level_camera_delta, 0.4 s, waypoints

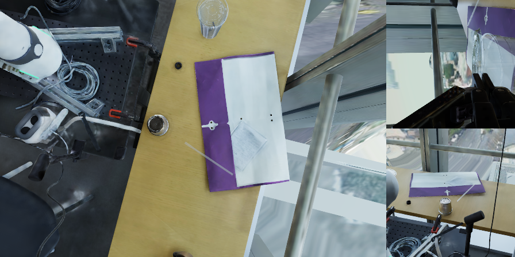R 53 719 448, 13 13 -98, -4 99 12, 6. Camera 867, 0 100 4, 100 0 0

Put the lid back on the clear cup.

R500505500497500497494
